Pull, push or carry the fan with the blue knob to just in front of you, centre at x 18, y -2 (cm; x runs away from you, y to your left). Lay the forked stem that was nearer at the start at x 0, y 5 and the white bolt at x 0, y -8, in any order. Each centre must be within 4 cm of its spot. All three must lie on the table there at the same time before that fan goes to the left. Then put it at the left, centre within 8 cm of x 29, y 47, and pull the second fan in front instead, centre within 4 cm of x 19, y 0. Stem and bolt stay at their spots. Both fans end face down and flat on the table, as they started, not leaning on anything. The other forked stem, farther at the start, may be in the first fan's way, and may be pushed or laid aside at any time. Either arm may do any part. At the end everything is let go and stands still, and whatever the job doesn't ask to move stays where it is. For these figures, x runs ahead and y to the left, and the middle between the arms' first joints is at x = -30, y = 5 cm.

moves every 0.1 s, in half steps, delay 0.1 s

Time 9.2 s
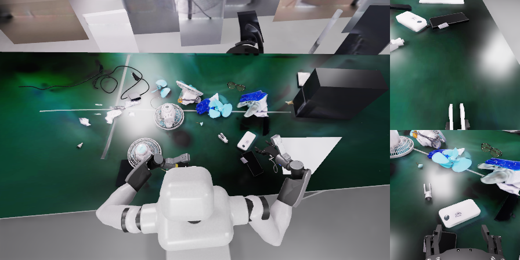C563 R590780369460557572587499549070e584766252 L488815341570571506509500400024e394759270

hold
hold
L500500500500500500522
L500500500500500500522
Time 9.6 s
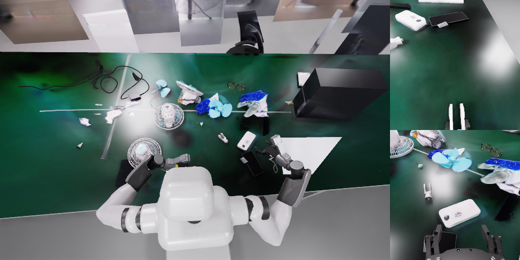C563 R590780369460557572587499549070e584766252 L488815341570571506509500400027e394759270

L500500500500500500518
hold
hold
hold
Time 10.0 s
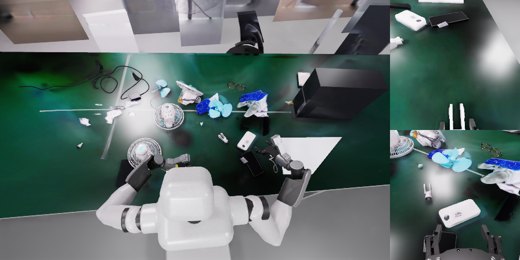C563 R590780369460557572587499549070e584766252 L488815341570571506509500400045e393758270

hold
L493476499
L486454498
L464430498503506503500
L449420499506512508500
L423422504512522521500
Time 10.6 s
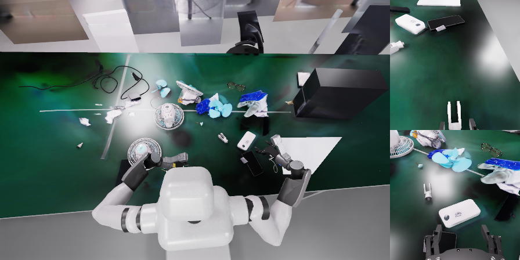C563 R590780369460557572587499549070e584766252 L481804339568573504504501400045e388753271

L406428500516530530500
L393460506518534536500
L392490503519536538500
L394518499516534537500e464432507
